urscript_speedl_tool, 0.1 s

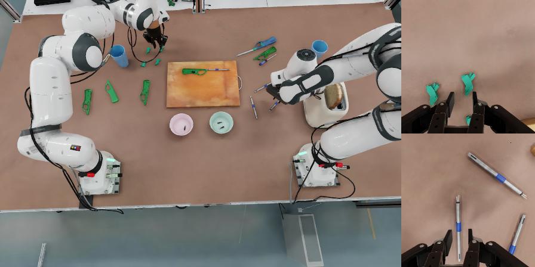R 396 1052 557, 0 100 -1, -74 0 67, 30. L -261 1056 907, -2 100 1, 97 2 -23, 34. Camera 1098, -1 94 33, 100 1 0

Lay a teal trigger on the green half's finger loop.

speedl(in_tool([0.000, 0.000, 0.000, 0.00, 0.00, 0.00]), a=5) # right
rq_move(168) # right
speedl(in_tool([-0.001, 0.003, 0.003, 0.00, 0.00, 0.00]), a=5) # left
rq_move(158) # left
